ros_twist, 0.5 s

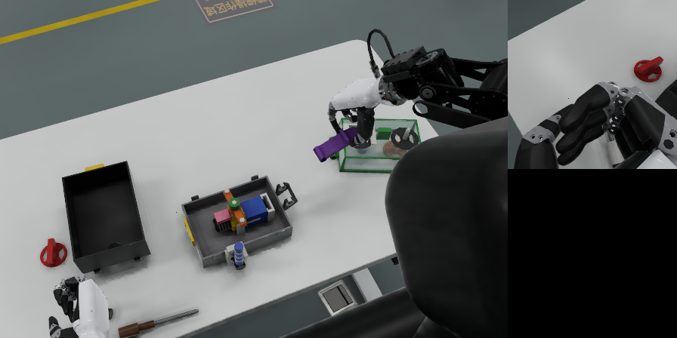R 454 -226 188, -22 47 -85, 97 22 -12, 31, tips -68 112 187, -76 167 204, -73 119 151, -92 124 140, -112 129 130. L 383 368 89, 50 58 -64, 73 -68 -5, 39, tips 48 109 185, 52 184 195, 53 126 143, 74 131 135, 94 134 126. Camera -26 173 968, 51 -22 -83, -39 -92 0

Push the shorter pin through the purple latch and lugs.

right_twist: {linear: {x: 0.000, y: 0.000, z: 0.000}, angular: {x: 0.00, y: 0.00, z: 0.00}}
right_gripper: {position: 0.000}
right_thumb: {thumb_x: 0.000, thumb_y: 0.000, thumb_z: 0.000}
right_index: {index_x: 0.000, index_y: 0.000, index_z: 0.000}
right_middle: {middle_x: 0.000, middle_y: 0.000, middle_z: 0.000}
right_ring: {ring_x: 0.000, ring_y: 0.000, ring_z: 0.000}
right_little: {little_x: 0.000, little_y: 0.000, little_z: 0.000}
left_twist: {linear: {x: -0.006, y: -0.013, z: -0.006}, angular: {x: -0.13, y: -0.01, z: 0.01}}
left_gripper: {position: 0.044}
left_thumb: {thumb_x: 0.000, thumb_y: 0.000, thumb_z: 0.000}
left_index: {index_x: 0.000, index_y: 0.000, index_z: 0.000}
left_middle: {middle_x: 0.000, middle_y: 0.000, middle_z: 0.000}
left_ring: {ring_x: 0.000, ring_y: 0.000, ring_z: 0.000}
left_little: {little_x: 0.000, little_y: 0.000, little_z: 0.000}
